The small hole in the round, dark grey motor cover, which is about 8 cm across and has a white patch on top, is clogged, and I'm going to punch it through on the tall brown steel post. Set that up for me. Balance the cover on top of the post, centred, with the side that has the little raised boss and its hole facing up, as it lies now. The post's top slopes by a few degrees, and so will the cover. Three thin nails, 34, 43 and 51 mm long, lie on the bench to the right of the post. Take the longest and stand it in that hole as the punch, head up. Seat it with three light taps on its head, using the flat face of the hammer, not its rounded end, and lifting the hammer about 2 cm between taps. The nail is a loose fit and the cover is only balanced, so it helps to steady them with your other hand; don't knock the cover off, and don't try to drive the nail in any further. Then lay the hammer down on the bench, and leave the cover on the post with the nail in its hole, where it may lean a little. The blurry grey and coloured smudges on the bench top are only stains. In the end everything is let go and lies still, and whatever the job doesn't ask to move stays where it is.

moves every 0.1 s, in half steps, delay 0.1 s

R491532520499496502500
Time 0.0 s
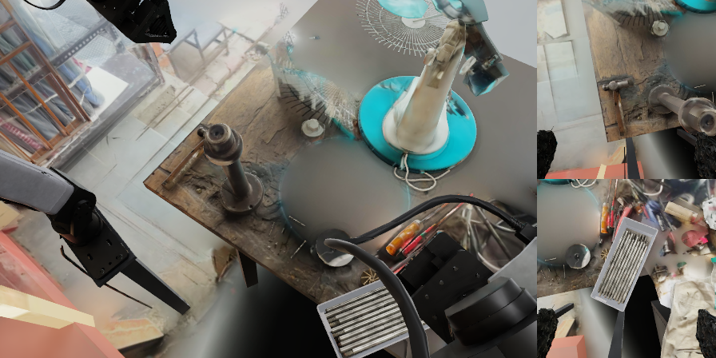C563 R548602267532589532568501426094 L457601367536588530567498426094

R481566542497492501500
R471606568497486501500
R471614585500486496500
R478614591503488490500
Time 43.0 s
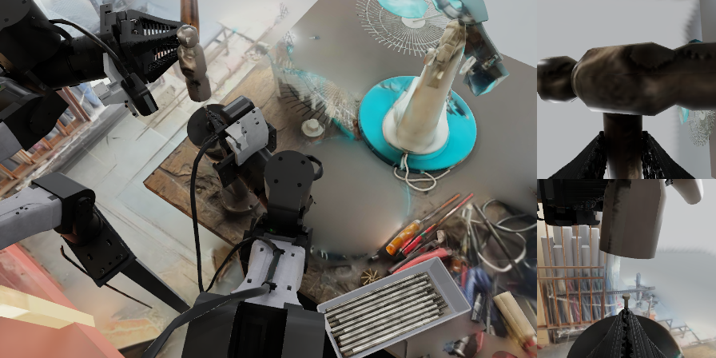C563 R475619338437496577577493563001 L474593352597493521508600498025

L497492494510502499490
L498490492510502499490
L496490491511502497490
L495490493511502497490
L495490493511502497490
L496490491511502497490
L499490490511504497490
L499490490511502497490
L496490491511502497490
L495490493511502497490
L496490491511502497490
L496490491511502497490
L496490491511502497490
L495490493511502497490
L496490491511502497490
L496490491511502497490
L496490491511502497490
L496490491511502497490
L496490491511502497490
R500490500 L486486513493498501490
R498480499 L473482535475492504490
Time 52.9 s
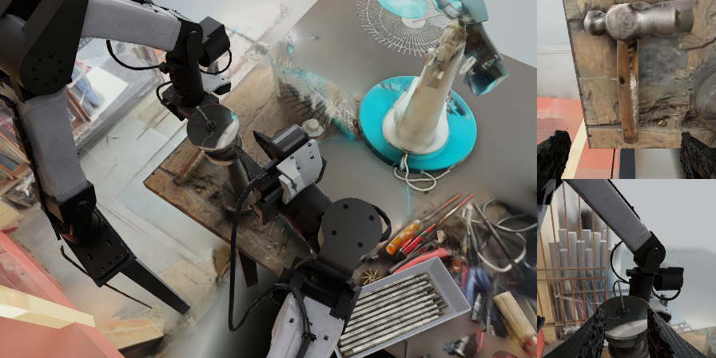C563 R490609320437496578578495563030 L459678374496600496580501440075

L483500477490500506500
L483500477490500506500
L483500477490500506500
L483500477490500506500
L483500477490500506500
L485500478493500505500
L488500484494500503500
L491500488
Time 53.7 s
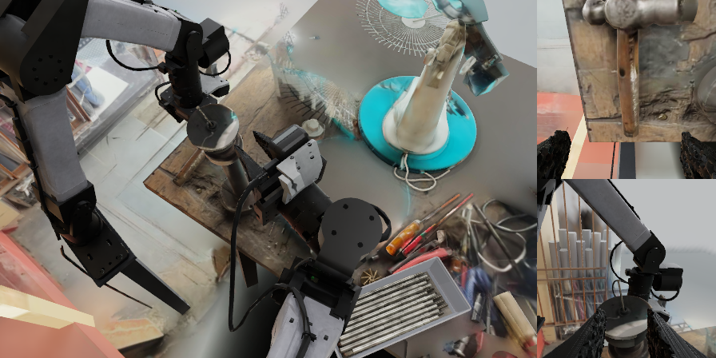C563 R490609320437496578578495563030 L458678373494600494580501440075

L492502489
L494504490
L495504493
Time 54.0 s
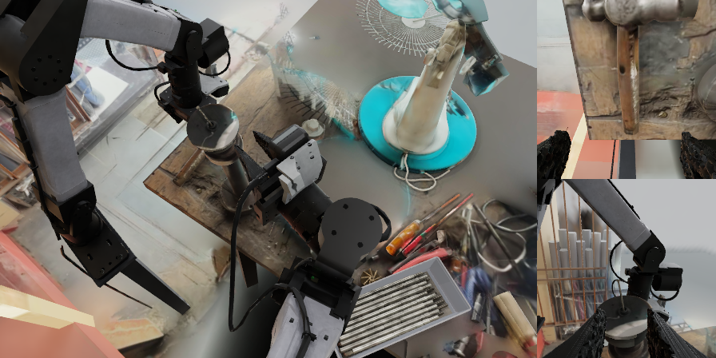C563 R490609320437496578578495563030 L458678372494600493580501440075

done
